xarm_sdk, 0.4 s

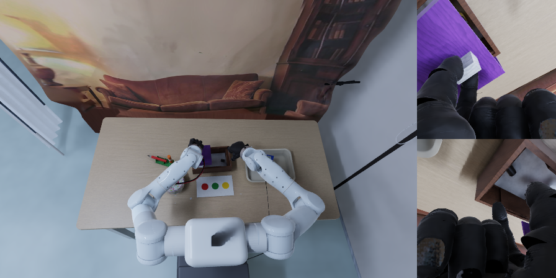R 497 -142 149, -15 50 -86, -99 -3 16, 40, tips 2 -125 192, 3 -172 195, -5 -135 119, 4 -134 105, 26 -135 103. L 526 59 143, -13 -27 -95, 99 3 -15, 11, tips 23 140 187, 22 163 182, -2 143 106, 14 142 90, 39 133 86. Camera -103 27 1410, 50 -2 -87, -4 -100 0
right.set_servo_cartesian([496.7, -141.7, 148.5, 169.5, 29.6, -93.3])
right.set_gripper_position(376)
right.move_thumb(2.2, -125.0, 191.8)
right.move_index(3.2, -172.1, 194.9)
right.move_middle(-5.5, -135.5, 118.8)
right.move_ring(4.1, -134.5, 104.9)
right.move_little(25.6, -135.2, 102.7)
left.set_servo_cartesian([526.0, 59.4, 143.0, -171.3, 15.0, 93.9])
left.set_gripper_position(101)
left.move_thumb(22.8, 140.2, 186.9)
left.move_index(22.0, 163.4, 182.5)
left.move_middle(-1.5, 142.6, 105.9)
left.move_ring(14.1, 142.4, 90.0)
left.move_little(39.4, 133.2, 85.9)

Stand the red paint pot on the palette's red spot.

right.set_servo_cartesian([502.4, -99.8, 128.4, 170.7, 29.5, -96.2])
right.set_gripper_position(402)
right.move_thumb(2.2, -125.0, 191.7)
right.move_index(3.3, -171.9, 194.8)
right.move_middle(-5.6, -135.5, 118.7)
left.set_servo_cartesian([527.1, 106.1, 159.9, -171.4, 15.0, 93.9])
left.set_gripper_position(0)
left.move_thumb(22.7, 140.2, 187.0)
left.move_index(21.9, 163.6, 182.6)
